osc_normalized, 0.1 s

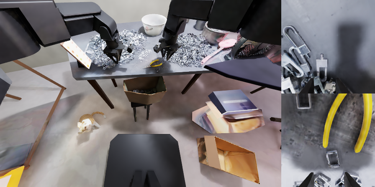R 668 -123 39, 0 1 -100, 79 61 1, 33. L 645 163 35, 1 0 -100, -97 24 -1, 24. Base. Camera 218 23 391, 50 1 -87, 0 -100 -1

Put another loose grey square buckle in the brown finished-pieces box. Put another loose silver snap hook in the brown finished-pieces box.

[-0.004, 0.027, 0.002, -0.003, 0.000, 0.014, 0.30, -0.005, -0.016, -0.010, 0.000, 0.006, -0.004, 0.49, 0.000, 0.000, 0.000]
